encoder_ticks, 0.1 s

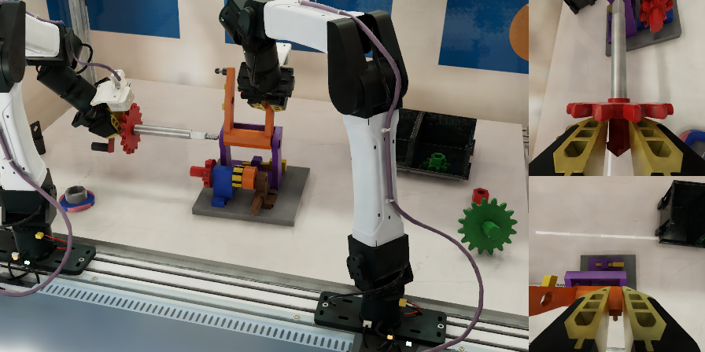R joints 47 103 96 -61 21 41, 321 -37 194, 51 2 -86, 5 -100 1, 12. L joints 13 81 52 -44 39 101, 294 265 121, 36 -56 -75, -92 -7 -39, 22. Camera -816 -344 756, 82 23 -52, 27 -96 0
2587,3215,3137,1360,2290,2510,12,2196,2971,2639,1545,2489,3200,22

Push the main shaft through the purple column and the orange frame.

2579,3219,3123,1387,2283,2499,0,2196,2971,2639,1545,2489,3200,0
